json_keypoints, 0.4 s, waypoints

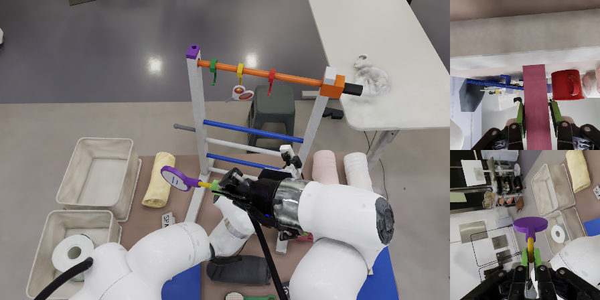R 341 4 570, 44 74 -50, -25 -43 -86, 10. L 426 -283 84, -16 -85 -51, 98 -18 -1, 36. Camera 3 -10 1233, 55 0 -84, -1 -100 0
{"right": {"points": [287.9, -85.7, 630.0, 344.6, 10.2, 582.8, 337.0, -2.9, 556.7]}, "left": {"points": [444.7, -181.8, 145.2, 453.3, -288.6, 84.2, 397.8, -278.3, 84.5]}}

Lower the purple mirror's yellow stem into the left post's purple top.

{"right": {"points": [288.0, -85.7, 630.0, 343.4, 8.0, 578.5, 338.3, -0.8, 560.9]}, "left": {"points": [444.9, -182.0, 146.5, 462.2, -290.5, 85.7, 389.1, -277.0, 86.2]}}
